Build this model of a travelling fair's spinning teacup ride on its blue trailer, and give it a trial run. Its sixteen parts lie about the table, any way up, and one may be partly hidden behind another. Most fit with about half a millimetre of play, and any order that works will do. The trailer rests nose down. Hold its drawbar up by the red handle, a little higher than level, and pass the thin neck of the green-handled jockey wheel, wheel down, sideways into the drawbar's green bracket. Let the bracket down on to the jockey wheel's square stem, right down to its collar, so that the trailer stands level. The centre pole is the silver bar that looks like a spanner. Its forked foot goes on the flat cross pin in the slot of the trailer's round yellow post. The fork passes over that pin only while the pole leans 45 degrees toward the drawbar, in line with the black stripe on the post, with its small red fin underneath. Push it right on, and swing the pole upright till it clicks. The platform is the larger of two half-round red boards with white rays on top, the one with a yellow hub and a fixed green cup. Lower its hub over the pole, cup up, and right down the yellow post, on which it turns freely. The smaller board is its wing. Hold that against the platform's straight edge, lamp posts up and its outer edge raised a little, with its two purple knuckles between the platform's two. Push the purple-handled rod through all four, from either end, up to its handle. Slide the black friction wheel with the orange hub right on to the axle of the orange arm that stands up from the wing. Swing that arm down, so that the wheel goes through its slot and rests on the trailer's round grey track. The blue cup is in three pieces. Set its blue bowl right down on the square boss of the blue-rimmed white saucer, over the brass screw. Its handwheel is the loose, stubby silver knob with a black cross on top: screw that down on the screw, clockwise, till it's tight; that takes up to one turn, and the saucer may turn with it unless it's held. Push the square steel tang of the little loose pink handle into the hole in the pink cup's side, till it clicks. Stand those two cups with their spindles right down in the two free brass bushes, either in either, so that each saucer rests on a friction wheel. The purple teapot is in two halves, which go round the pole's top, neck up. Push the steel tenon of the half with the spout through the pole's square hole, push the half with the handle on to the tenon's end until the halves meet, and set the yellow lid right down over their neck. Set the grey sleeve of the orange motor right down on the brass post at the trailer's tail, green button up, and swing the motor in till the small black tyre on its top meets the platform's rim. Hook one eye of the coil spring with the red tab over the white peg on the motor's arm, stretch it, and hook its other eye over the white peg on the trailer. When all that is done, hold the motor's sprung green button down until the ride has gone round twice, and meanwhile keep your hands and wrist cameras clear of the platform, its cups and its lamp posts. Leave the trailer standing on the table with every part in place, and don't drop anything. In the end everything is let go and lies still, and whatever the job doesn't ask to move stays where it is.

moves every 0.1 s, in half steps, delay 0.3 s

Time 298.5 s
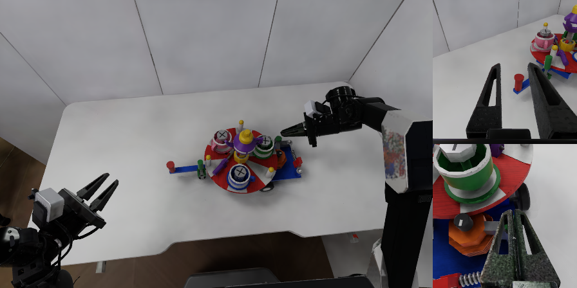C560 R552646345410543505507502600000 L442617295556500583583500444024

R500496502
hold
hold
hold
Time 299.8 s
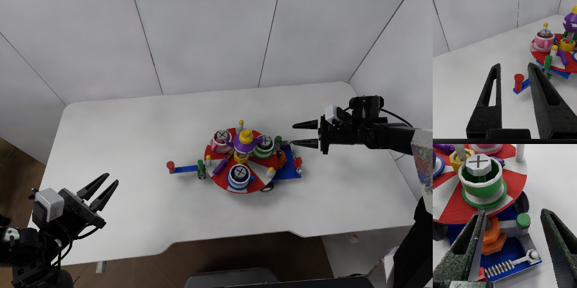C560 R558637338408532524525498597049 L442617295556500583583500444024

R546458435510532517500
R548456431512536517500
R550454429512538517500
R546456433512532517500
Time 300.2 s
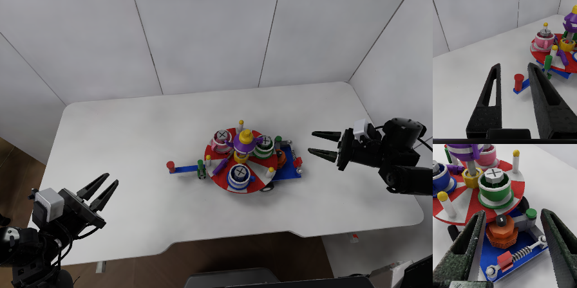C560 R566629327412520543544498590049 L442617295556500583583500444024

R539462440510528515500
R527478459505520509500
R515484472505514507500
R508490487504506504500
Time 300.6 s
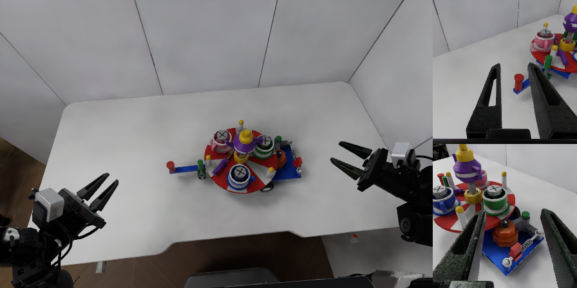C560 R575620314423505563563500578049 L442617295556500583583500444024

R503498494
hold
hold
hold
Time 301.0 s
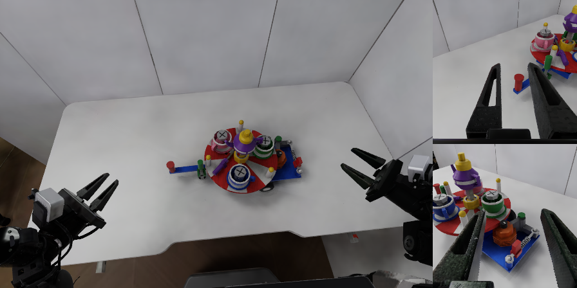C560 R578617310428501569569500572049 L442617295556500583583500444024

hold
hold
hold
hold
hold
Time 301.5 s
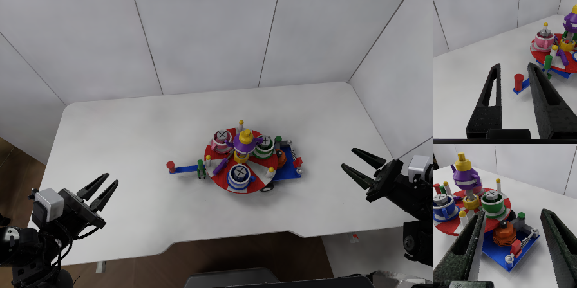C560 R578617310428501569569500572049 L442617295556500583583500444024

hold
hold
hold
hold
